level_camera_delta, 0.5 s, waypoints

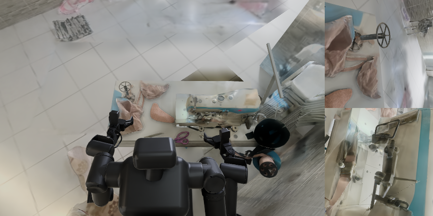R 284 1073 288, -21 55 81, 97 -1 26, 107. L -257 1080 389, 14 56 82, 98 0 -17, 107. Camera 1274, -1 93 37, 100 2 0

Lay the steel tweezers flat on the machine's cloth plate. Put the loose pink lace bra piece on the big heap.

R452515494498475496430 L534522509496531508495
